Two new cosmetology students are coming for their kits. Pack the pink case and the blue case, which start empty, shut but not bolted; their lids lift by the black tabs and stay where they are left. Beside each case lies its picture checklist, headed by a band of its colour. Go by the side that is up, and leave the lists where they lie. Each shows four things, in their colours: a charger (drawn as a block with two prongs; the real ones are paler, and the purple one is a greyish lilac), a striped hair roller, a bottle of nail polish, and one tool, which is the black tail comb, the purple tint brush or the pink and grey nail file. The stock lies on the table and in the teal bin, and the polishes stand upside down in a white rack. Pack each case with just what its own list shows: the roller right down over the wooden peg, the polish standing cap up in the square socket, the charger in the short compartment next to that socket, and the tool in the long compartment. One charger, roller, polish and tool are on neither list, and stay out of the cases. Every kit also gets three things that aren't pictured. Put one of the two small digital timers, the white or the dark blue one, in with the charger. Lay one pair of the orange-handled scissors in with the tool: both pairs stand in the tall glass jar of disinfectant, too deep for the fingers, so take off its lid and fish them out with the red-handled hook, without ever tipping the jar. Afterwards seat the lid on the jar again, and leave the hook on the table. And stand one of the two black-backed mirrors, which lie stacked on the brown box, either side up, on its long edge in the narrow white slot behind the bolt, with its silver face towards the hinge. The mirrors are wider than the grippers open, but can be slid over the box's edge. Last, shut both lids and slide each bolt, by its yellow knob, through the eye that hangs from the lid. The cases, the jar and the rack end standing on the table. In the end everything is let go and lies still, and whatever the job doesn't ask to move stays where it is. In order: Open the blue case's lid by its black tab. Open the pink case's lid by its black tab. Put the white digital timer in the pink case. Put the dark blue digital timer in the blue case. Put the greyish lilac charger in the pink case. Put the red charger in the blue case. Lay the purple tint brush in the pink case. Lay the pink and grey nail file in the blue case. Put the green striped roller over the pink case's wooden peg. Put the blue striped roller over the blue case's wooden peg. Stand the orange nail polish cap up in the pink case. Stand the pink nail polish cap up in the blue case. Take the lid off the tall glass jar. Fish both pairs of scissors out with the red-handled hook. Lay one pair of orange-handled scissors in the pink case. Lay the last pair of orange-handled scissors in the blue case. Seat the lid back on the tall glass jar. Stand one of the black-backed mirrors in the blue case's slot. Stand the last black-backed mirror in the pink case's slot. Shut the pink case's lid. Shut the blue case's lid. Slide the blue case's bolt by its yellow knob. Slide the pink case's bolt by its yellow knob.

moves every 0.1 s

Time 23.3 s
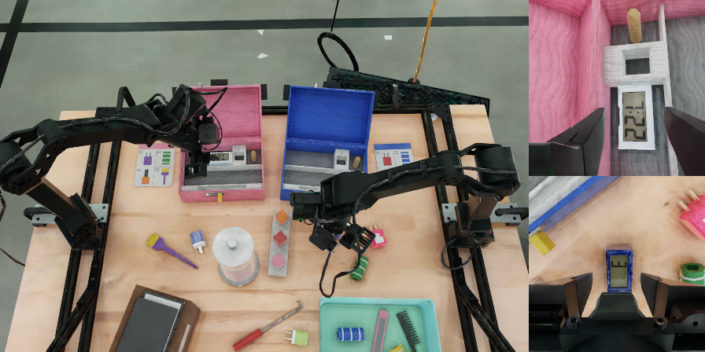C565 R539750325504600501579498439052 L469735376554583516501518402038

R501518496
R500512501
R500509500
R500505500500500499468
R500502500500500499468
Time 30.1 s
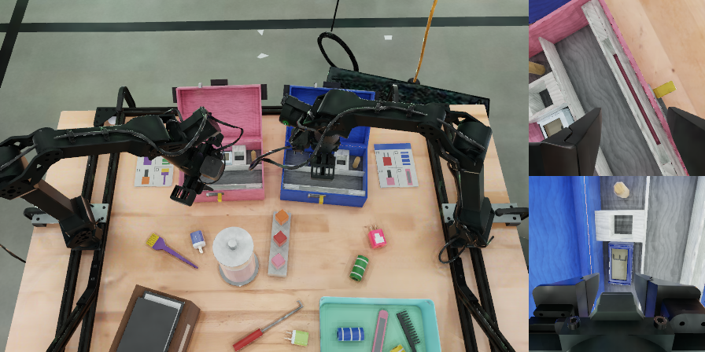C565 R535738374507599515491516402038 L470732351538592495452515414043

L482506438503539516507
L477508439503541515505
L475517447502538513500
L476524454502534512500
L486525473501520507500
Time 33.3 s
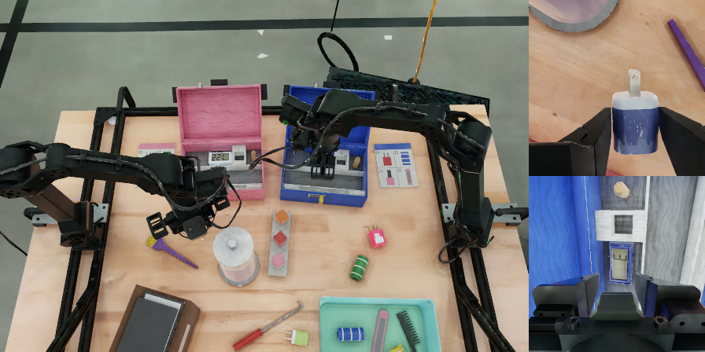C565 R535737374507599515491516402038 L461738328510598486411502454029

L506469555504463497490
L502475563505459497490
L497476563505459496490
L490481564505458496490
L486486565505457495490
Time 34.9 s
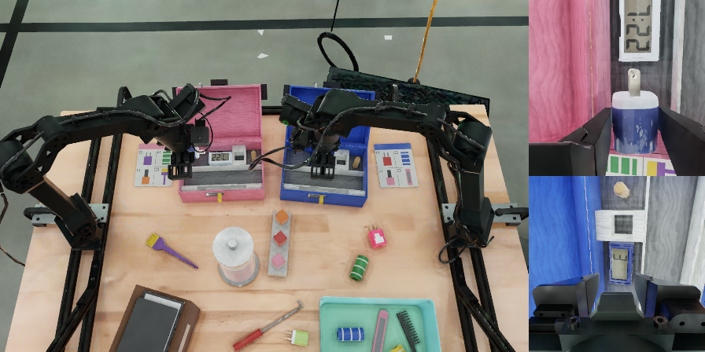C565 R535737374507599515491516402038 L453739376522596517502517402029

L501519499
L500514500
L500511501
L500505500
L499502499
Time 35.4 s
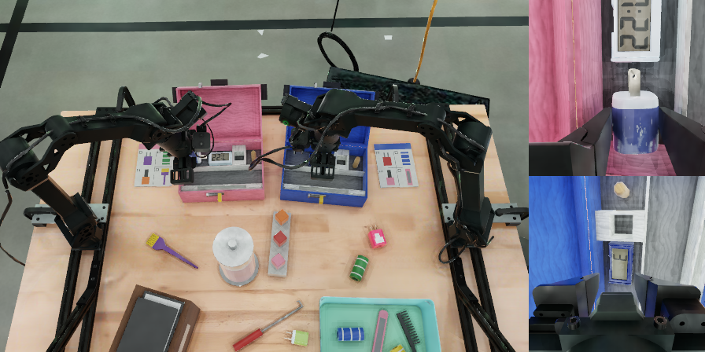C565 R535737374507599515491516402038 L453744376522596517502517402029

hold
hold
hold
L500500501500500500514
L500500500500500500505
hold
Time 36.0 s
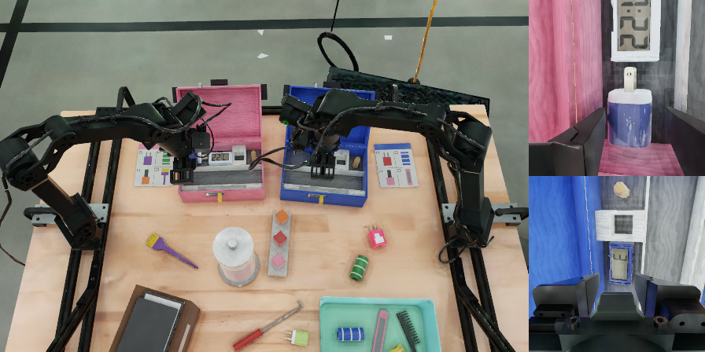C565 R535737374507599515491516402038 L453744376522596517502517401037

hold
hold
hold
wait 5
R503497491499491499500 L500492500
R507495483498483498500 L498484499
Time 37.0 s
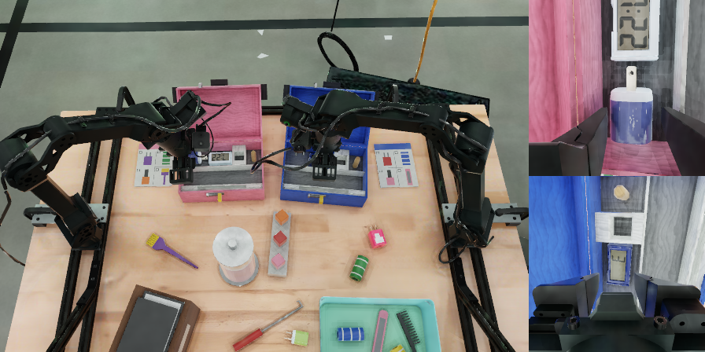C565 R536737372507599515498516401038 L453742376522596517502517401034

R514491467496466497504 L498481499
R520490457495456495500 L499482498
R525491452495449495507 L500489499
R528492453495449495505 L500496501
R532495456495448496507
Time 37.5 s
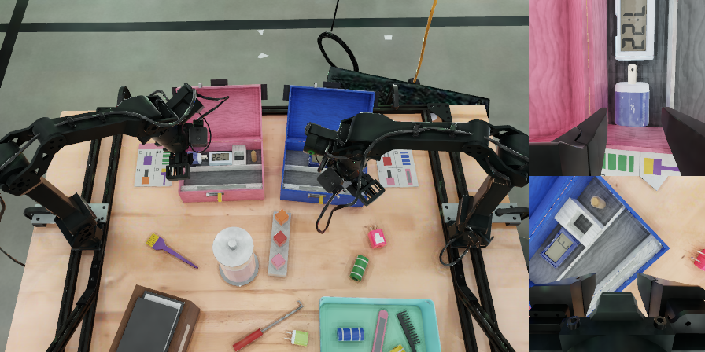C565 R547732351505599510570504428045 L453737375522596517501517401034

R534497458495448497505
R536501460495448498506
R536503462495448498500
R532514465496455498500
R527523467497461499500
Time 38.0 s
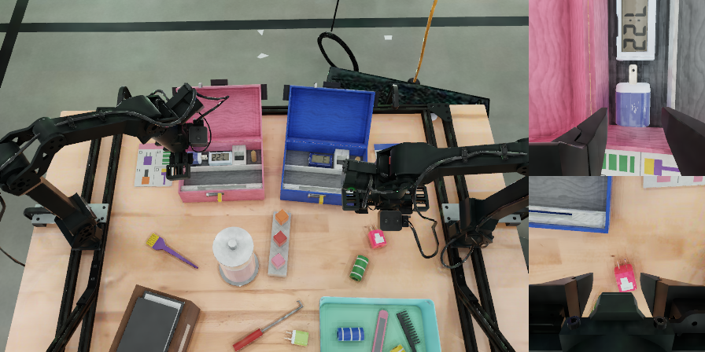C565 R564734331503600504600497506051 L453736376522596517502517402034

R515523478498478500500
R506519487499490500500
R500510495
R500504497
hold
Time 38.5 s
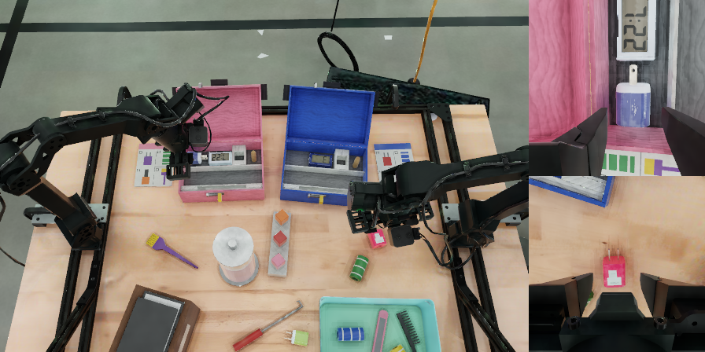C565 R567740326502600503598498521051 L453736376522596517502517402034

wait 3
R500505493500502500500
R500511486499503500500
R500519487
R500522492500502500500
R500519496
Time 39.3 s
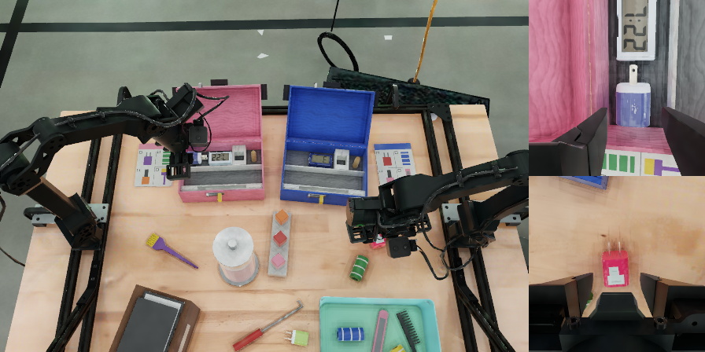C565 R567747322502600502598498518051 L453736376522596517502517402034

R500515498
R500510500
R500508501
R500504501500500500468
R500502500500500500468
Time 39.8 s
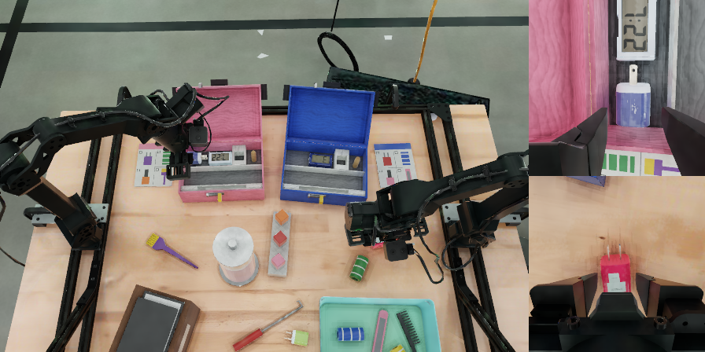C565 R567752322502600502599498516037 L453736376522596517502517402034

R500500500500500500479
R500500500500500500488
R499500500500500500488
R500500500500500500488
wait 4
R500492500
R499483500
R491468504501506501490
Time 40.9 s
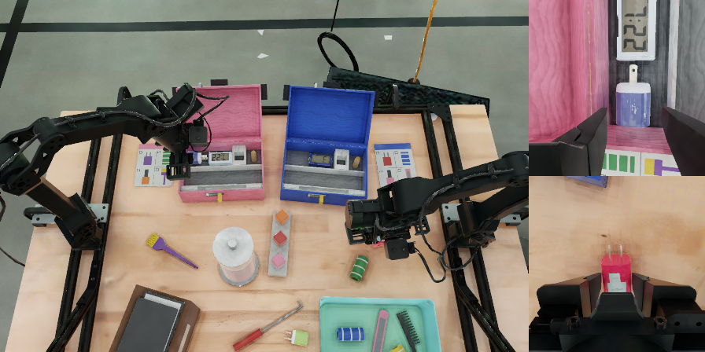C565 R567749322502600502599498516032 L453736376522596517502517402034

R485460508501513501490
R469459517502526502490
R458465524503535501490
R451472531503540502490
R452477534503540502490
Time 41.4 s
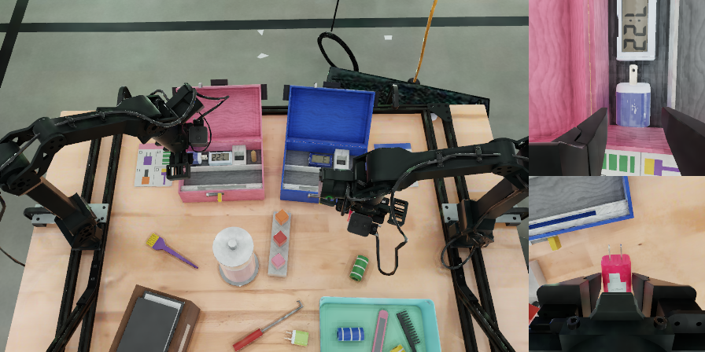C565 R548731333502600506594500465032 L453736376522596517502517402034

R453483539503542502490
R456485542503542503490
R459489547503543503490
R461490550504543504490
R467496553504544504490
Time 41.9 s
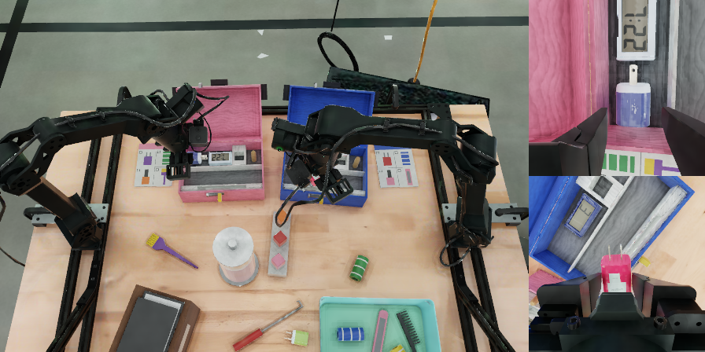C565 R527726356503599511545508411032 L453736376522596517502517402034

R470499555504544505490
R476511550503539504490
R482521545503533504490
R490523527502519502490
R495520512501509501490
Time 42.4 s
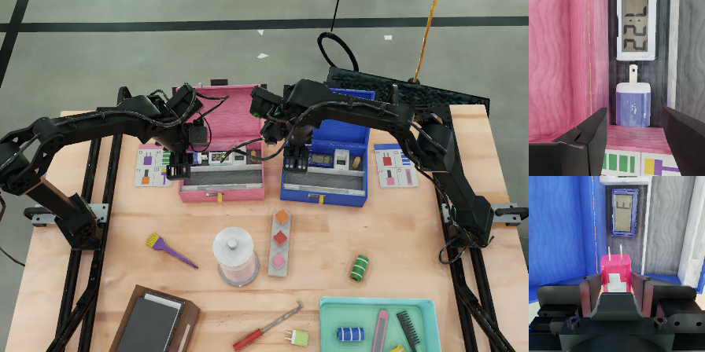C565 R519734376505599515492515401032 L453736376522596517502517402034

R498510501
R499504500
hold
hold
R499508501
R497518500
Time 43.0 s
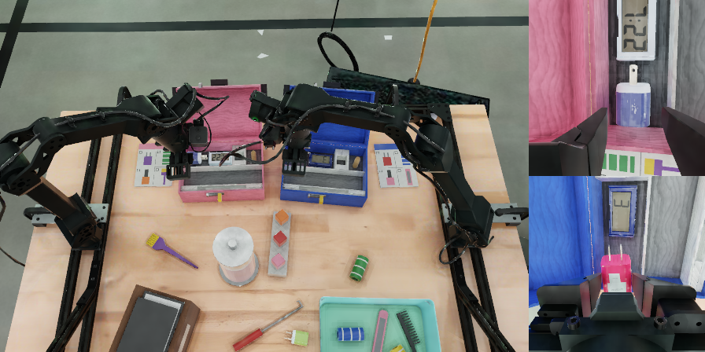C565 R518738376506599515492515401032 L453736376522596517502517402034

R498520500
R499518500
R499512500
R499509500
R500505501
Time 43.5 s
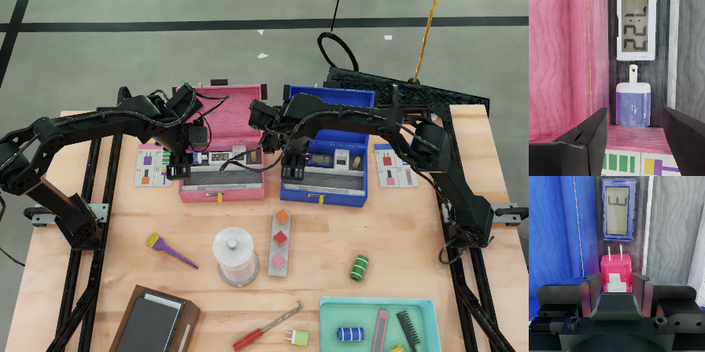C565 R518745376506599515492515401032 L453736376522596517502517402034

R501502500
hold
hold
hold
R500500500500500500514
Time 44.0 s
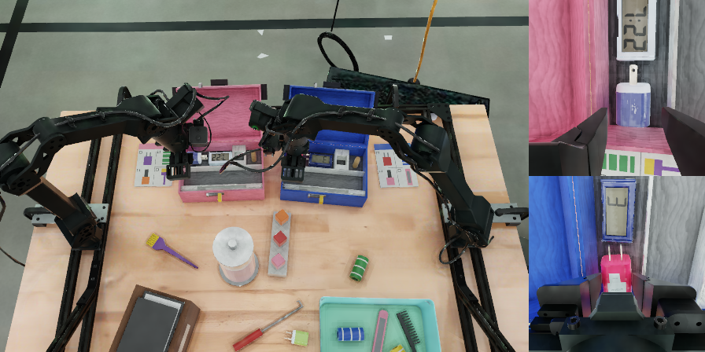C565 R518745376506599515492515401033 L453736376522596517502517402034

R500500501500500500505
hold
hold
hold
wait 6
R500492499 L502498489499503501500
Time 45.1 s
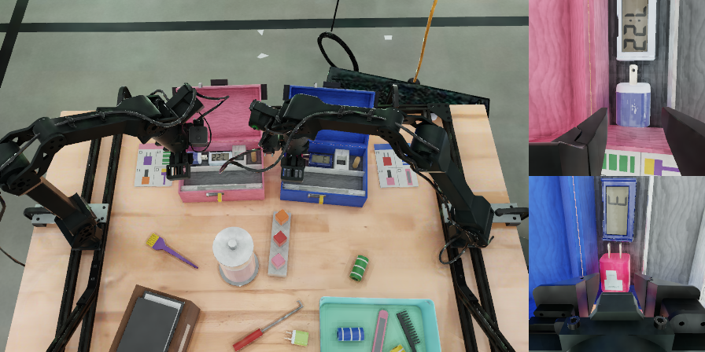C565 R518745376505599515492515401037 L453736375522596517501517401034

R500483499 L505495478498506501500
R499480499 L505493459496510503500
R500481499 L505492447495512504500
R500489499 L500495439495514505500
R500496499 L495500438495514506500
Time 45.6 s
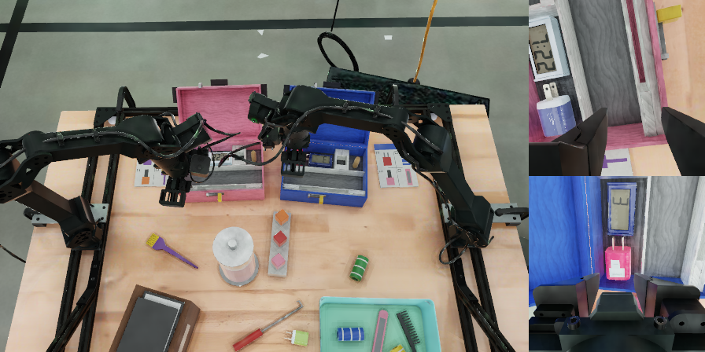C565 R518737376506599515492515401037 L455733356519598508484511402034

L488505439496515507500
L483508440496515507500
L476511443497516507500
L472513446498516508500
L473523456499515508500
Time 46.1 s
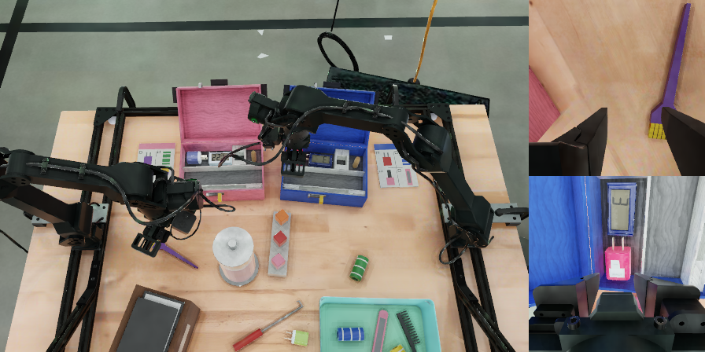C565 R518738376506599515492515401037 L445738324506600499455502411034

L476531465500512506500
L486528481500507503500
L494522492500503502500
L500512500
L499505500
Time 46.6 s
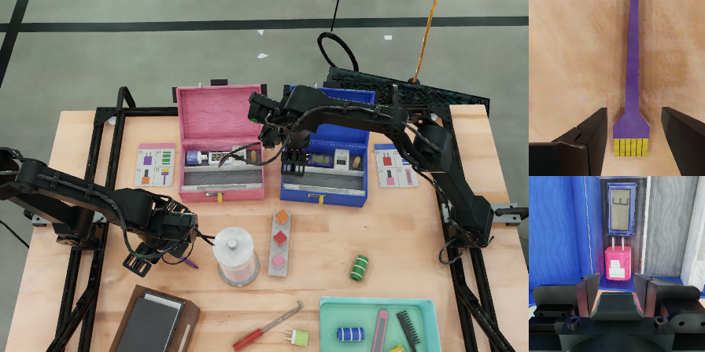C565 R518737376506599515492515401037 L440748317501600499447500415034

hold
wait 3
L499506500
L500512501500499500500
L499514501
L501512500
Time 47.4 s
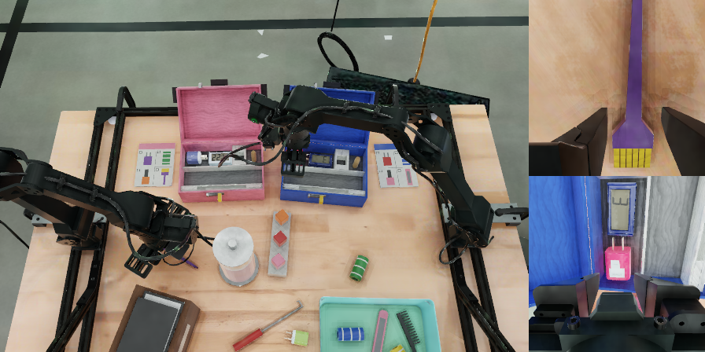C565 R518738376506599515492515401037 L440752318501600499448499415034

L500509500
L500507500
L500503500500500500467
L500501500500500500467
L501500500500500500479
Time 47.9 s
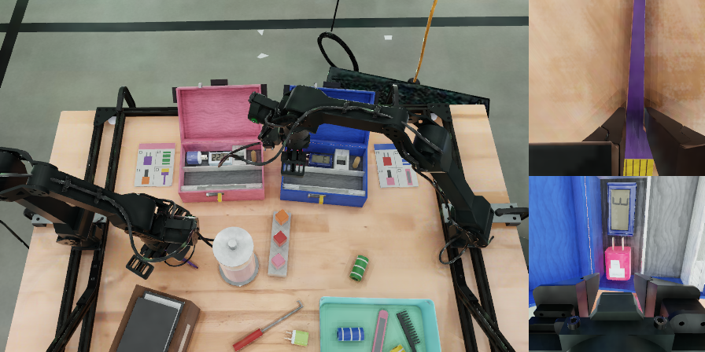C565 R518738376506599515492515401037 L440755318501600499448499415011

L500500500500500500490
L500500500500500500490
L500500500500500500490
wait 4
R505487500501502503500 L500492500
R511475500501503506500 L500483500
R520459498502504511500 L503467507500496499490
R529450497502505514500 L504457513500493500490
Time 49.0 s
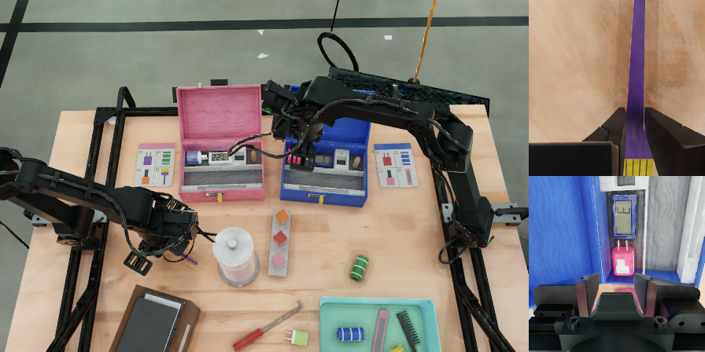C565 R523725376496598517486516402037 L441746319502600499451500413011

R525460496501505512500 L513459531500485500490
R518473497501504508500 L520467545500478500490
R508490498500501503500 L526474553500476499490
R503497499 L527477553500479499490
L529484554500482500490
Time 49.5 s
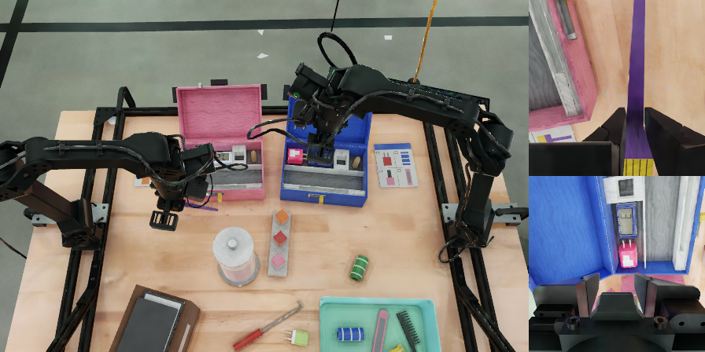C565 R530716375487597518480516403037 L451732342502600499484499401011

L532488554500484500490
L531501548500488500490
L528513544501490500490
L517520527501494500490
L508519513
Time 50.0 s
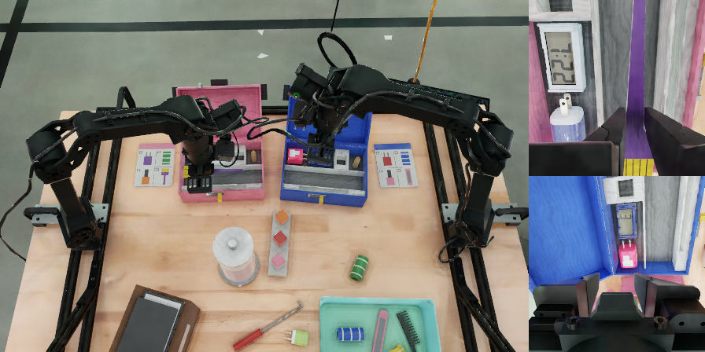C565 R530716375487597518480515403037 L463735362502600500501500400011

L503511502
L501504500
hold
hold
L500510500501499499490
L501520499502499498490
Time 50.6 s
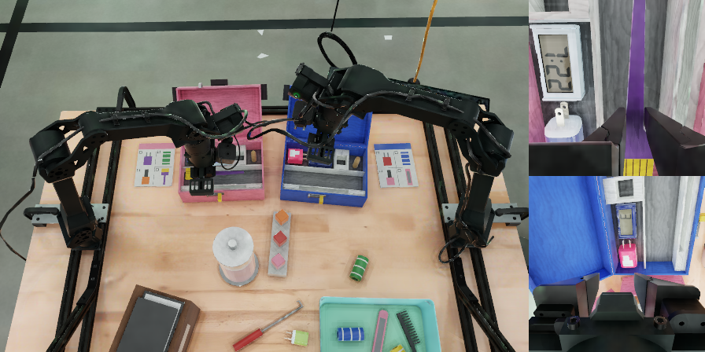C565 R530716375487597518480515403037 L463740362503600500501500400011

L500523499
L500521500
L500515500
L501510500
L501505501
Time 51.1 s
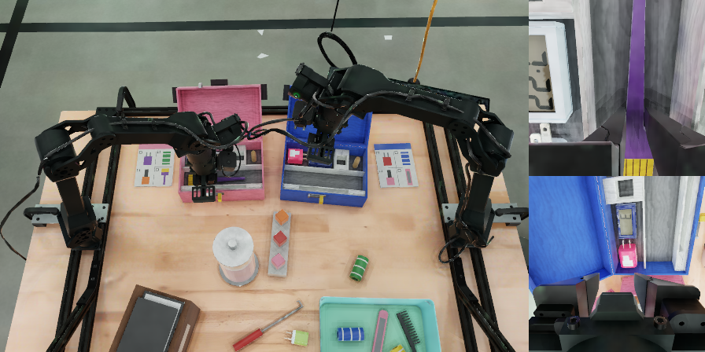C565 R530716375487597518480515403037 L463748362504600501502501400011

hold
hold
hold
L500500500500500500514
L500500500500500501505
hold
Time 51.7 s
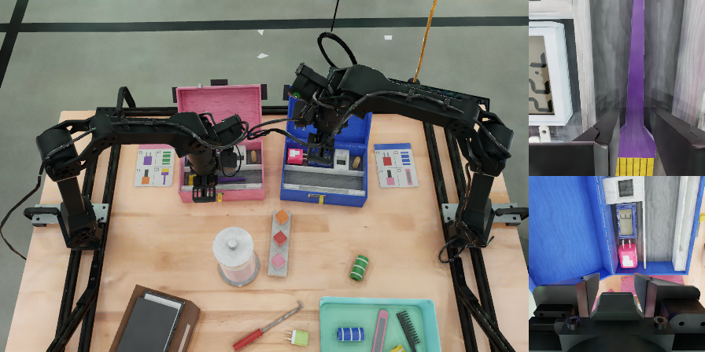C565 R530716375487597518480515403037 L463748362503600501502501400018

hold
hold
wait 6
R502499488500497500500 L500491500
R505500475499494499500 L499483500
R512501455499489498500 L500480500
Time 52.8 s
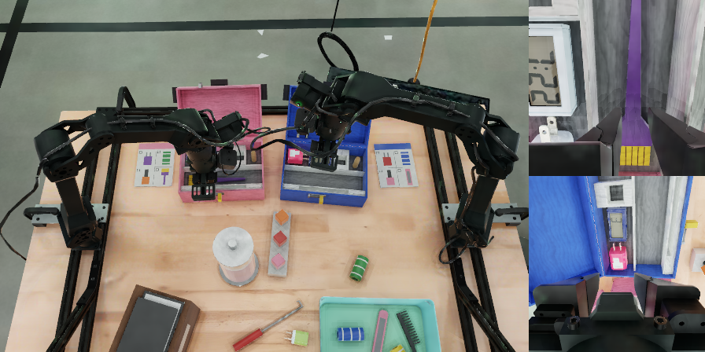C565 R531716368487598517486515402037 L463744362503600501502501400016

R517503442498485498500 L498482500
R522506436498482497500 L500490500
R524508437498482497500 L500496500
R526512439499480497500
R527514439498479497500
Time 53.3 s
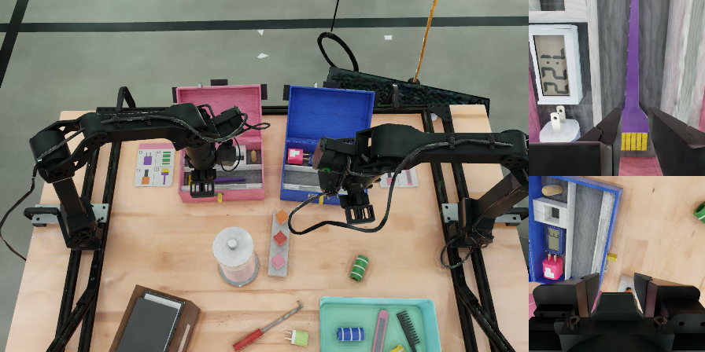C565 R542719337488599510518512402037 L463741362503600501502501400016

R527515439498476496500
R526515439498474495500
R525516438499472495500
R524516438499471495500
R525515439500470495500
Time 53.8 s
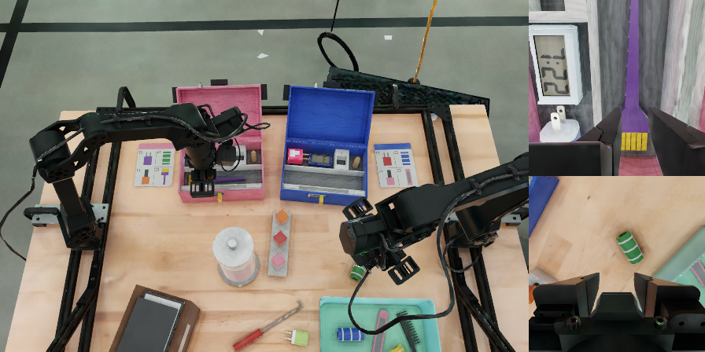C565 R554725309492600503557507418037 L463741362503600501502501400016

R526514439500470495500
R530514442501471494500
R534515443501470494500
R533520449501471495500
R530526453501473495500
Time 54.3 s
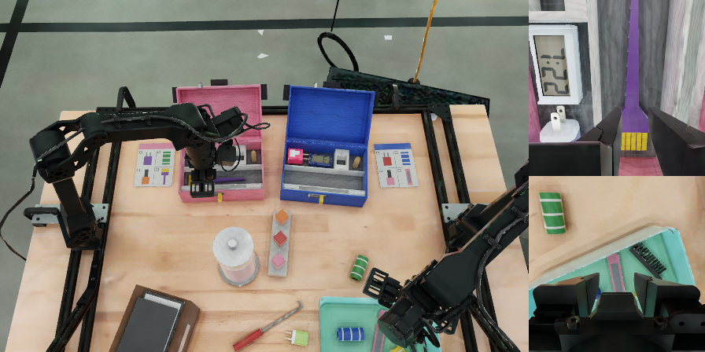C565 R571735278501600502592500462037 L463741362503600501502501400016

R514525471501483497500
R501522486501492499500
R495512496
R498505499
hold
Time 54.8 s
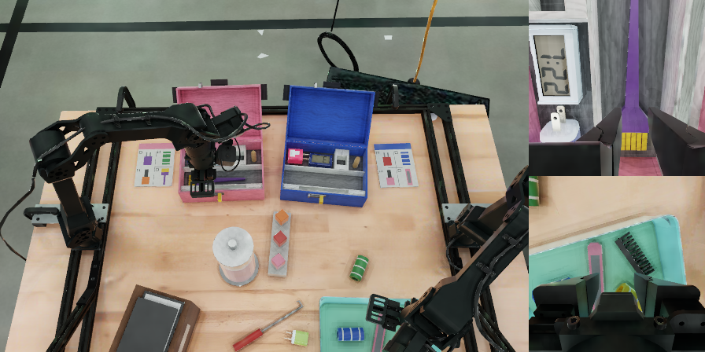C565 R572742272503600503596498473037 L463741362503600501502501400016

hold
hold
R491506498
R482513496
R477521496
R478526497
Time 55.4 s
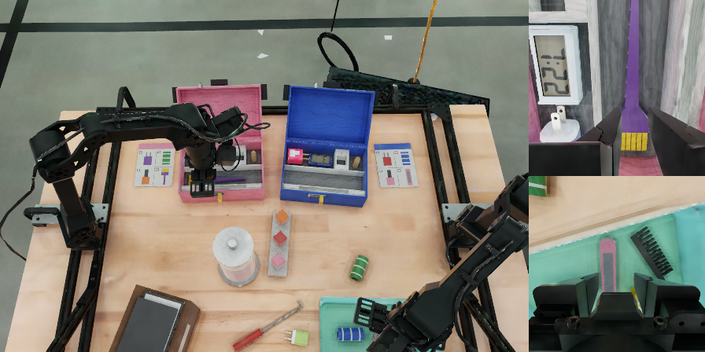C565 R566748271504600504596497473037 L463741362503600501502501400016

R488523498
R495517500
R499511500
R500509500
R500505500499500500472
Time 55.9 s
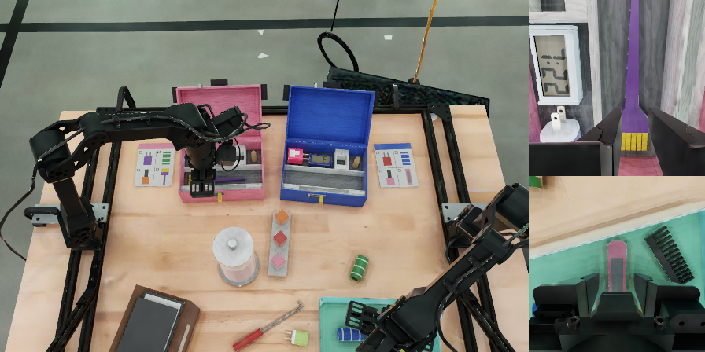C565 R564755270503600503596498473032 L463741362503600501502501400016

R500501500499500500472
R500500500500500500482
R500500500500500500490
R500500500500500500490
R500500500500500500490
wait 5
R500490500
R500481500
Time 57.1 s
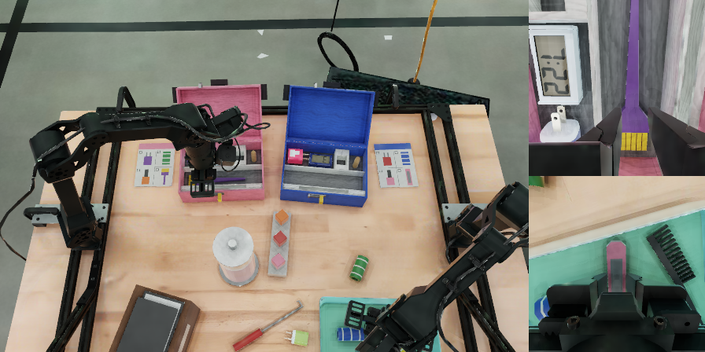C565 R563753270503600503596498473019 L463741362503600501502501400016

R500461499497499502490
R501446499494498504490
R493445515492505504490
R486452531491512503490
R479476549495521500490
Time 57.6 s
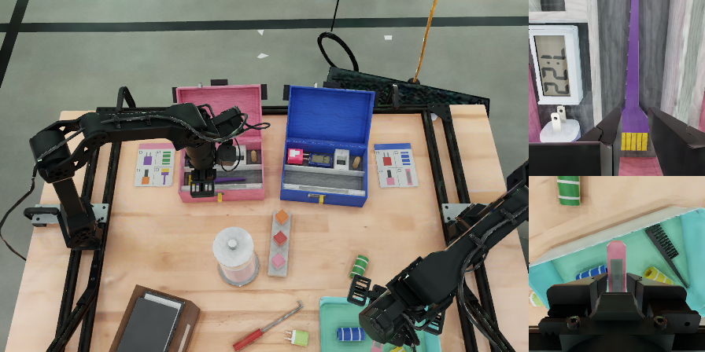C565 R560731278499600493593499463019 L463741362503600501502501400016

R477494557499527497490
R479507564502531493490
R482509564502531493490
R487511565502531493490
R489510566502532493490
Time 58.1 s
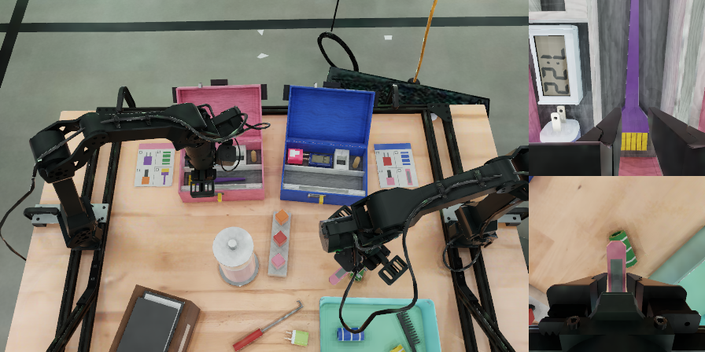C565 R551734310505600494562492422019 L463741362503600501502501400016

R492507567502533494490
R493503567502533495490
R494499568502531498490
R494496568503530500490
R494498566504528502490
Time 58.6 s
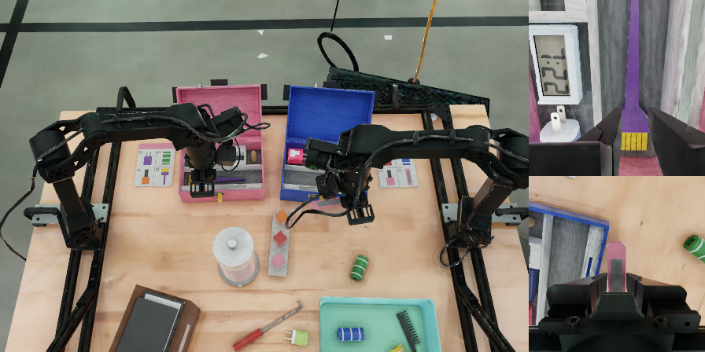C565 R548734344507600494511494401019 L463741362503600501502501400016

R494502563505526503490
R496510541503516502490
R497516521502508501490
R499511506
R500504502
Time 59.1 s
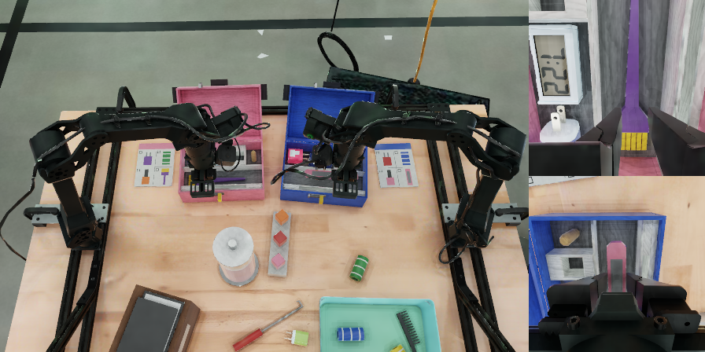C565 R546739359504600498491498400019 L463741362503600501502501400016

hold
hold
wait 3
R501509500
R501518499
R500520499
